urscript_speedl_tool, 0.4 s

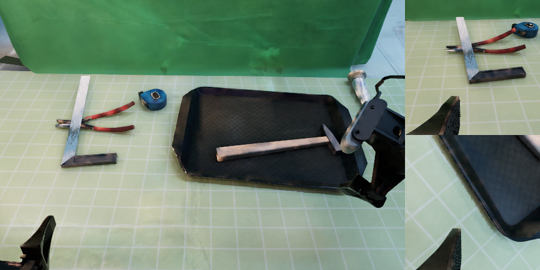R 281 393 284, -12 89 43, 59 -29 75, 100. L -266 384 172, 5 25 97, 100 4 -6, 100. Camera 528, 1 75 66, 100 -2 0

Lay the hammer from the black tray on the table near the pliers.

speedl(in_tool([0.076, 0.044, 0.080, 0.40, -0.07, -0.57]), a=5) # right
rq_move(0) # right
speedl(in_tool([0.000, 0.000, 0.000, 0.00, 0.00, 0.00]), a=5) # left
rq_move(0) # left
